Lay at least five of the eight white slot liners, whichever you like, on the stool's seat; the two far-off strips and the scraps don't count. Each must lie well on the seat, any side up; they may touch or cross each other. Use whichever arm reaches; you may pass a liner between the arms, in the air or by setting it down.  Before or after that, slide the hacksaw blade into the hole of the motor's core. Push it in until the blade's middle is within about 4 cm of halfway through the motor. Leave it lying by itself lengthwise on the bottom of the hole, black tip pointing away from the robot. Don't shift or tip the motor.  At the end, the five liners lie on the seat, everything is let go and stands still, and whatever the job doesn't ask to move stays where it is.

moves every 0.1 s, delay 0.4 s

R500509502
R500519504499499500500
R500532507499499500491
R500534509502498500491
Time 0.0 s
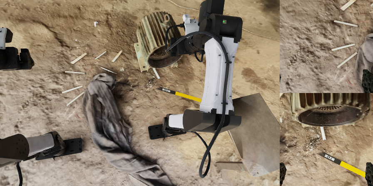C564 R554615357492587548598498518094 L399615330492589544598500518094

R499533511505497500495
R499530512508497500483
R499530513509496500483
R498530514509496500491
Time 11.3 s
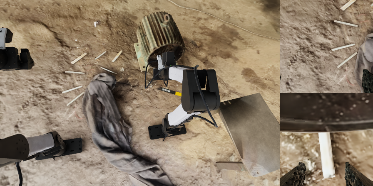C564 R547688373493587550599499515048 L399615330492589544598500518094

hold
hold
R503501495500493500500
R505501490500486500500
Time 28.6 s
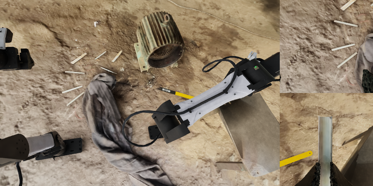C564 R612619321550577541578481440014 L399615330492589544598500518094

R521504463498512505490
R521506463498512506490
R521508463499511506490
R521509462500511506490
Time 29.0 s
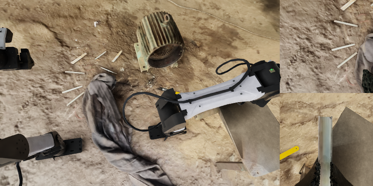C564 R617615310554578531568481429014 L399615330492589544598500518094

R520511461500511506490
R520514462501510507490
R520516462502510507490
R519518462503510507490
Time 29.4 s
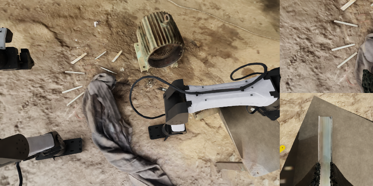C564 R623614296556580521556482419014 L399615330492589544598500518094

R518523465504509508490
R516524470504507507490
R515524476504506507490
R514521480504505505490
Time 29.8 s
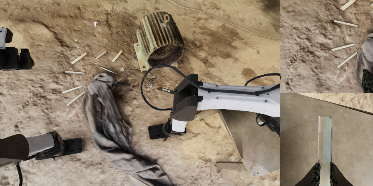C564 R629617281555583512542485410014 L399615330492589544598500518094

R512516487503503503490
R511517490502502503490
R511518492502501503490
R511521491503502504490
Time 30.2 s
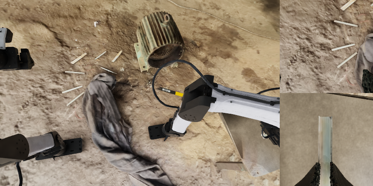C564 R631622271550586510533491406014 L399615330492589544598500518094

R511523491503502504490
R509523492503502504490
R508524493503502505490
R507523494503502505490
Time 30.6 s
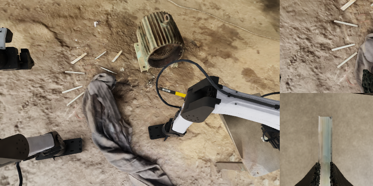C564 R632624269549587510531493405014 L399615330492589544598500518094

R507523495503501504490
R506524496503501504490
R505522496503501504519
R505520497502501503519
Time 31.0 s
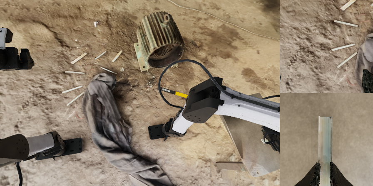C564 R633626267548587510530494405014 L399615330492589544598500518094

R505518497502501503516
R505518497502501503500
R505516497502501503500
R504516497502501503500
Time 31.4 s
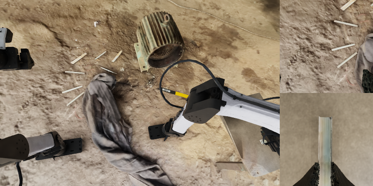C564 R634628267547588510530495405024 L399615330492589544598500518094

R504514497502501503500
R503510498
R502504499
hold
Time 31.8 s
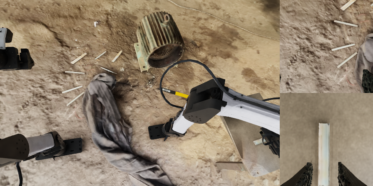C564 R634629267547588510530495405032 L399615330492589544598500518094

hold
hold
R499492500
R499483500
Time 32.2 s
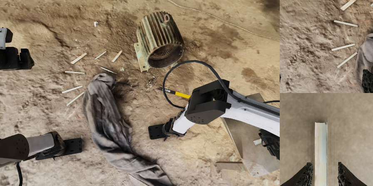C564 R635632266545589511529497404032 L399615330492589544598500518094

R494481508
R487481517498500501500
R476485529497500502500
R468483536495501502500
R461482537494502502500
R457488534493503503510
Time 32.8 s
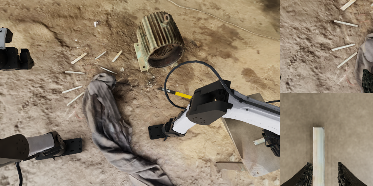C564 R636630266546588511529497404032 L399615330492589544598500518094

R457494530493504504510
R457498527493504505505
R456498524494504504507
R455498522494504503506
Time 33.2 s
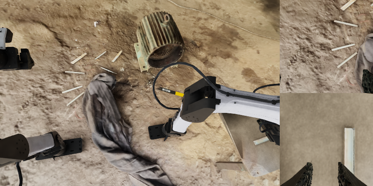C564 R631625279546588511531495405034 L399615330492589544598500518094

R454499520495504503500
R454500518495503502500
R454501516496502502500
R455502515496501502500
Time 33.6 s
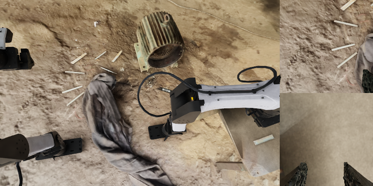C564 R621624292544589510534494406046 L399615330492589544598500518094

R455503513497500503500
R455505511498500503500
R456506509498500503500
R457507508499499503500
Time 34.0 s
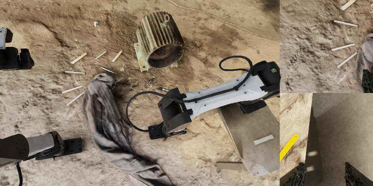C564 R610625303542590512538494408047 L399615330492589544598500518094

R459507508499498503500
R463508506499498503500
R465509507499497503500
R466511508500497503500
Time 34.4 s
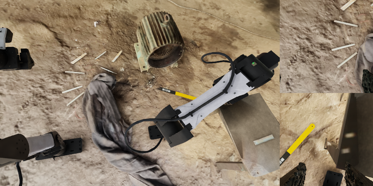C564 R598626311538591516545497411047 L399615330492589544598500518094

R468511509500497503500
R470511510500497502500
R472510514501497501500
R474510517502496501500
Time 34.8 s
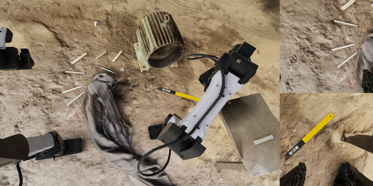C564 R584630321529593523555504416047 L399615330492589544598500518094

R475510521503497500500
R476510524503497499500
R474510526503496499500
R475508526503497498500
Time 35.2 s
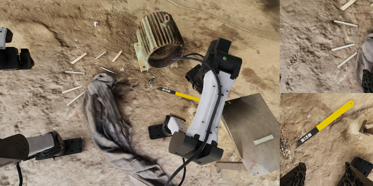C564 R572635327520595526563508423047 L399615330492589544598500518094

R475508526503498497500
R475507526504498496500
R474507526504498494500
R474507526505498494500
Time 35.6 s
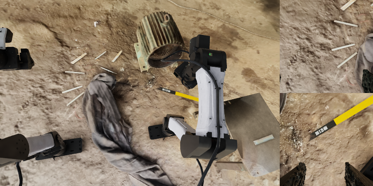C564 R562638334513595528569512428047 L399615330492589544598500518094

R473506526505498493500
R474505526506499493500
R473505526506499492500
R472502527508499492500
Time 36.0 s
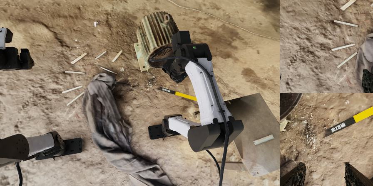C564 R549643343509595529574513434047 L399615330492589544598500518094

R471500529509499491500
R470497531511499492500
R470495533512500492500
R470495533512500491500
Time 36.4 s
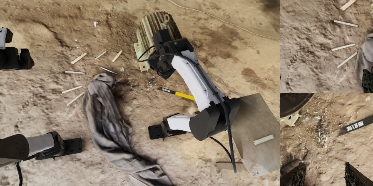C564 R538648350510595529579510439047 L399615330492589544598500518094

R470496533512500491500
R470497533512500491500
R472498533512500491500
R472499535512500490500
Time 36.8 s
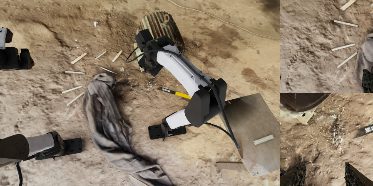C564 R526653357514594532582508443047 L399615330492589544598500518094

R472500535512500490500
R473501536513499490500
R474502536513499490500
R475502536513499490500
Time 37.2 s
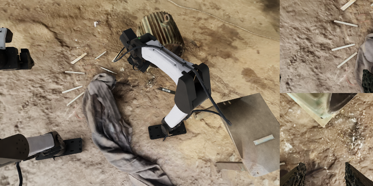C564 R515657365518591536583506445047 L399615330492589544598500518094

R475504538513499490500
R476505538513499490500
R477506538513499489500
R478507538513499489500
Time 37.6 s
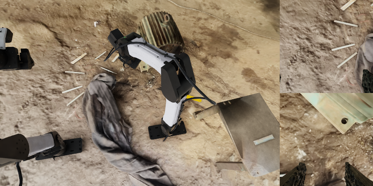C564 R507662373522588541585503447047 L399615330492589544598500518094

R479507537513499489500
R480508537513499489500
R480509536513498488500
R480511536513497488500
